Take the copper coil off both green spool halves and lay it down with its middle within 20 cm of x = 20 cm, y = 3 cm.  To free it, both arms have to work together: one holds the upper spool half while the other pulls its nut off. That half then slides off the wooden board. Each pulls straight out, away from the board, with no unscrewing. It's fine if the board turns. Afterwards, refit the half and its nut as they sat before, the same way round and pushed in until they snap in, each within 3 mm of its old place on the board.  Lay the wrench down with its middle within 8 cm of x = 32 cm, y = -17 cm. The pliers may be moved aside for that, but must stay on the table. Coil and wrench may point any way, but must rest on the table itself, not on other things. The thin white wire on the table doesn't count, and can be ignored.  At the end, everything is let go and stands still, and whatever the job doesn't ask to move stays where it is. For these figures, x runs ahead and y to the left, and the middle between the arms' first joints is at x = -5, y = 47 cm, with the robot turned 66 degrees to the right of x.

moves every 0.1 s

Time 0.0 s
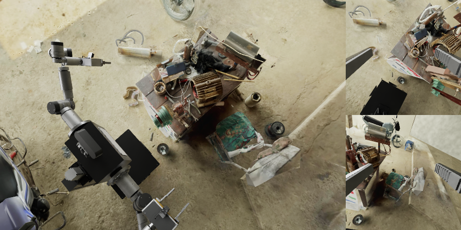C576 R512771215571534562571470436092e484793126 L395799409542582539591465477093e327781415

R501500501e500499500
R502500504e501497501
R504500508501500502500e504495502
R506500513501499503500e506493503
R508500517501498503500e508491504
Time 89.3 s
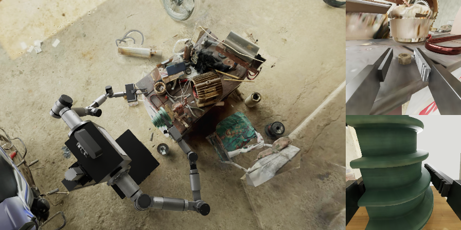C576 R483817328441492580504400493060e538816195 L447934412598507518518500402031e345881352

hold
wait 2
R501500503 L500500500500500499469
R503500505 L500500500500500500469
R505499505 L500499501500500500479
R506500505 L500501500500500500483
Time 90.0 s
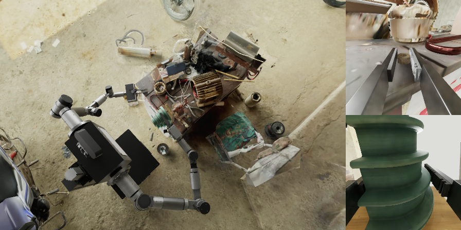C576 R482816329439492579505400493060e538816197 L447934412598506518518500402018e345881352

R506500505 L500500500500500500483
R506500504 L500500500500500500483
R507501503
R507501502
R507501502
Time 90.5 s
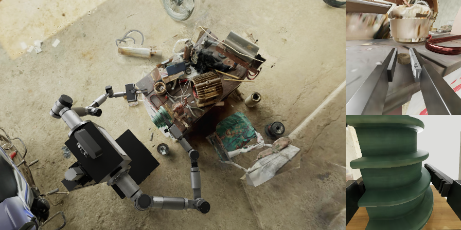C576 R483816330438492578503400492060e538816198 L447934412598506518518500402018e345881352

R505500501
R505500501
R505500501
R505500500 L500497500
R505500500 L500495500
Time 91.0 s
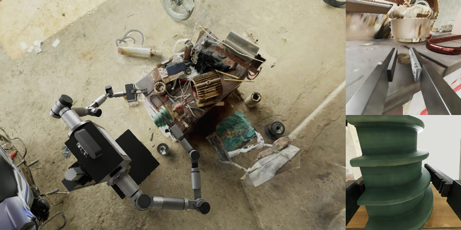C576 R485816330439492579504400493060e538816197 L446933412598507518518500402018e345881351

R502501500 L496492499
R499501501 L494490498
L494492497
R500500500 L494494497
L493495498
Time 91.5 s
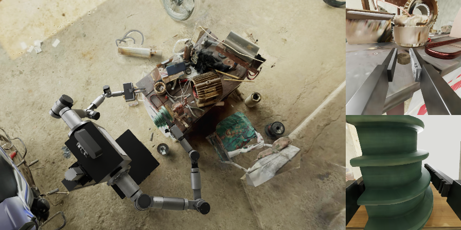C576 R485816330440492579504400493060e538816197 L443929412598507519519500402018e342882347

R500500500 L493495498
R499500500 L493494498
R499500500 L494495498
R499500500 L494496498
R499500500 L495496498
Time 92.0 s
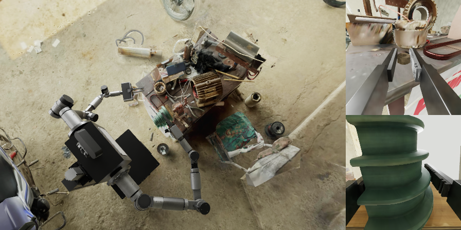C576 R485816330440492580504400493060e538816197 L439927412598507519519500402018e339883344

R499500499 L496497498
L496497499
R499500500 L496497499
L497497499
R499500500 L497498499
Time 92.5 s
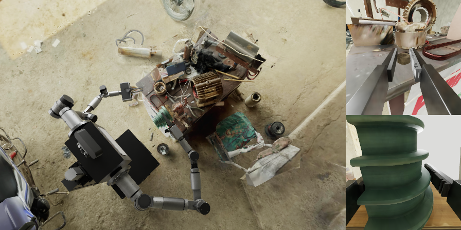C576 R485816330441492580504400493060e538816196 L437926411598507519519500402018e337883342

L498498499
L498498499
R500500500 L498498499
R500500499 L498498499
R499501499 L498498499
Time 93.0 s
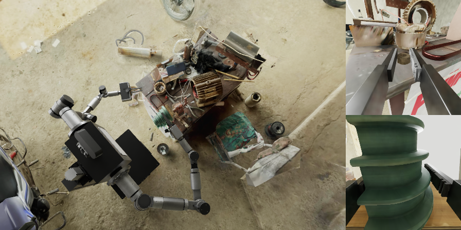C576 R485816330441492580504400493060e538816196 L436925411598507519519500402018e336883341

L498499499
L498498499
L498498499
R499500500 L499498499
L499498499
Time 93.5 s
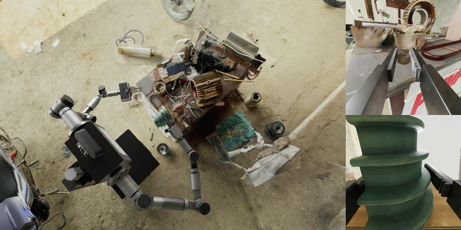C576 R485816330441492580504400493060e538816196 L435924411598507519519500402018e335883340

R499500499 L498498499
L498499500
R499500500 L499499500
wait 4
L501498499499501499490e500500502
L506495498498502498490e502500503
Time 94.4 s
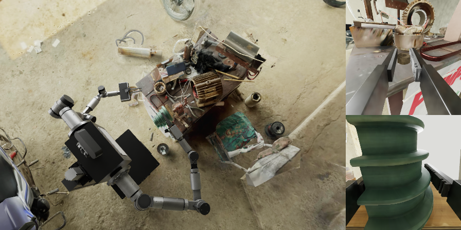C576 R485816330441492581504400493060e538816196 L435923410598507518518500402018e334883340

L512490498496502497490e505500505
L518483498494503496490e508499507
L523479496493505495490e510499510
L528473495492506493490e513498513
L532469493490507492490e515498515
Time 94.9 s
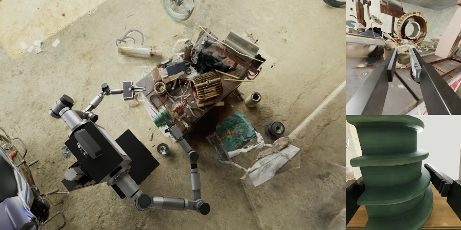C576 R485816330441492581504400493060e538816196 L447913408600499509509484402018e340882345

L534464491489509492490e517497516
L536460490488510493490e519495518
L537457488487512493490e521494519
L537454485487513493490e522492521
L536451483486514494490e522491521
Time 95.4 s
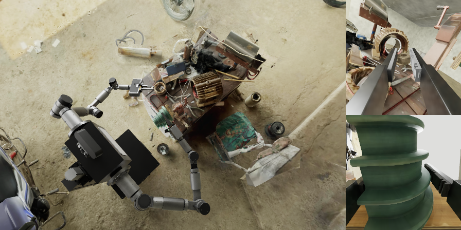C576 R485816330441492581504400493060e538816196 L464894402599488492488463408018e349880354

L534449481486515496490e523489522
L533449480486516497490e524487523
L531448478486517498490e526484524
L528448476486518500490e525482523
L525449475487519502490e525480523
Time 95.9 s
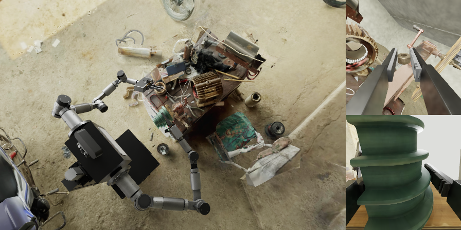C576 R485816330441492581504400493060e538816196 L481867390592478467461440430018e361873366

L521450474487519504490e524479523
L518451474488518505490e523478521
L515454474490518507490e522476520
L513457474491517509490e522474520
L510459475491516510490e520473518
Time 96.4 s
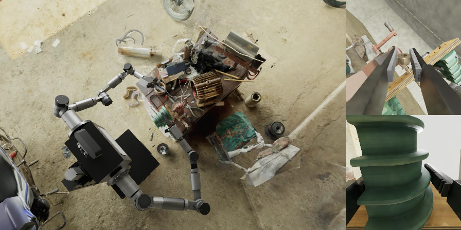C576 R485816330441492581504400493060e538816196 L490841375578479441452420464018e375859378

L508462476492516512490e520472517
L506465477494514513490e519471516
L504467479495513513490e516472514
L502471481496512513490e515471513
L500473482496510514490e513472511
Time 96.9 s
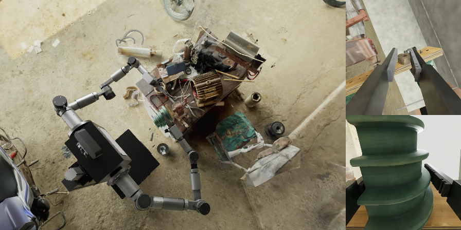C576 R485816330441492581504400493060e538816196 L493824363565490425468406485018e384844386

L499476484497509514490e511474510
L499479487498508513490e511473509
L499481488498506513490e509475507
L498484490499505512490e507479506
L498486492500504511490e506480505
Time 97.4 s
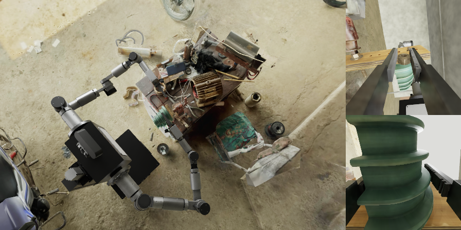C576 R485816330441492581504400493060e538816196 L492814357557501418491401492018e388832390

L498487493500503510490e505482504
L498489494500502508490e504486503
L499492496499501506490e503489502
L499495497500501505490e502492502
L499497498500501503490e502494501
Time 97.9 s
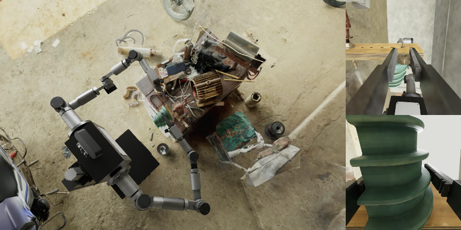C576 R485816330441492581504400493060e538816196 L491810354554508416503400493018e390826391

Le501497500
hold
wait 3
L504501496
L508502492
L510502490
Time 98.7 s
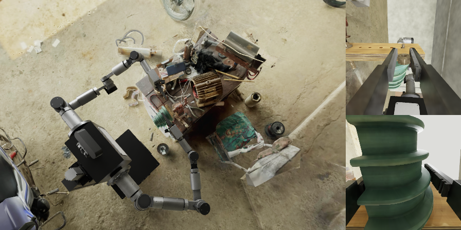C576 R485816330441492581504400493060e538816196 L493810352553508415504400493018e392825390

L510502489
L510502489
L510502490
L509502490
L508502491
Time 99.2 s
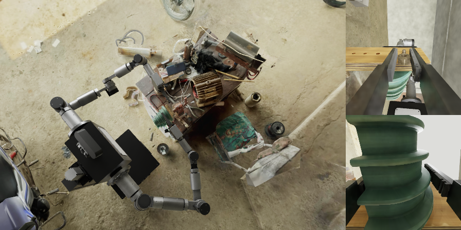C576 R485816330441492581504400493060e538816196 L498811347553508415504400493018e395824386

L508502491
L507501491
L506500491
L506500493
L506501494
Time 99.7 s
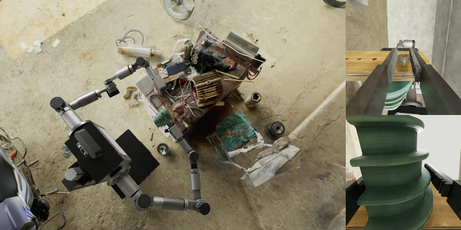C576 R485816330441492581504400493060e538816196 L501812342553508415504400493018e397823384

L505501494
L504501494
L504500495
L504500496
L503501496
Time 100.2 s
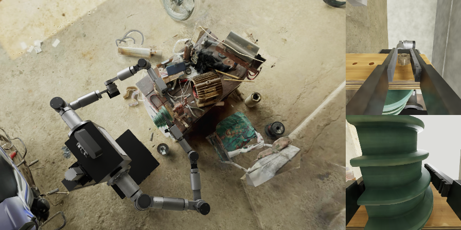C576 R485816330441492581504400493060e538816196 L503812340553508415504400493018e399822382

L503501496
L503500497
L502500497
L501500498
L501501498
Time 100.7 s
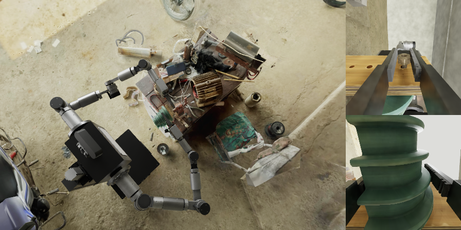C576 R485816330441492581504400493060e538816196 L505812339553508416504400493018e400821381

L501500498
L501500498
L501501498
L501501498
L501500498
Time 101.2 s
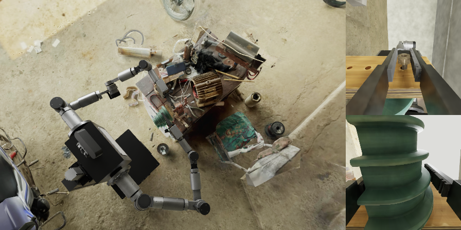C576 R485816330441492581504400493060e538816196 L505812337553508415504400493018e400821380

L501500498
L501500497
L501500497
L501501498
L501501498
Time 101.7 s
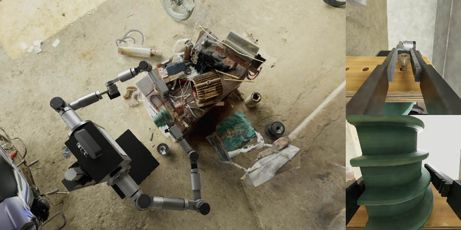C576 R485816330441492581504400493060e538816196 L505812336553508415504400493018e400821380

L501500498
hold
hold
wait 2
R501500501 L499500500
R502501501 L499499499
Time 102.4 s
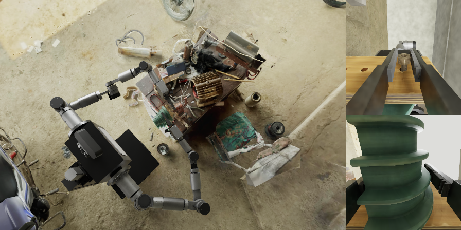C576 R485816330441492581504400493060e538816196 L505812335553508415504400493018e400822380

R502501501 L498500498
R501500501 L496500498
R502500502 L496500498
R502500501 L497500498
L498501498
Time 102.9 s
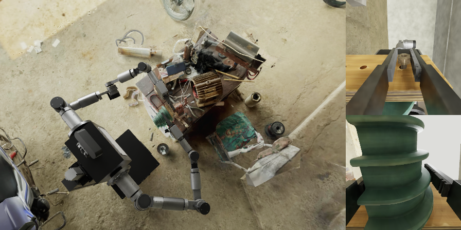C576 R485816330441492580504400493060e538816197 L505812335553508416504400493018e399824380

L497500498
L497500498
L498500498
L498500499
L498500499
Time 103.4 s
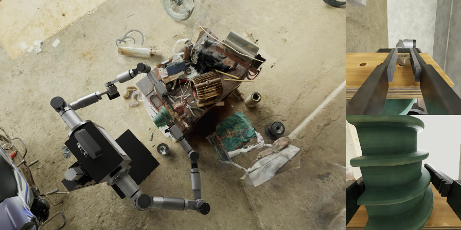C576 R485816330441492580504400493060e538816197 L504812334554508416504400493018e398826381

L498500499
L498500499
L498500499
L498501499
L498500499
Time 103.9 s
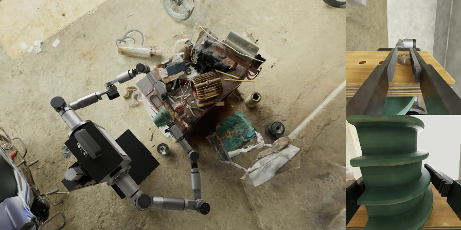C576 R485816330441492580504400493060e538816197 L503812334554508416504400493018e397827381

L498500499
hold
hold
L500500499
L501500500
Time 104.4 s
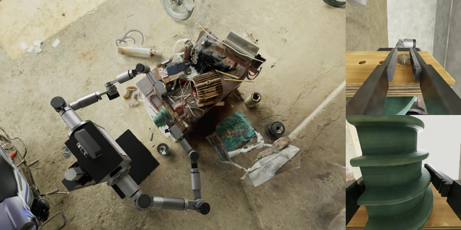C576 R485816330441492580504400493060e538816197 L503812334554508416504400493018e397828381

hold
L501500501
hold
hold
hold
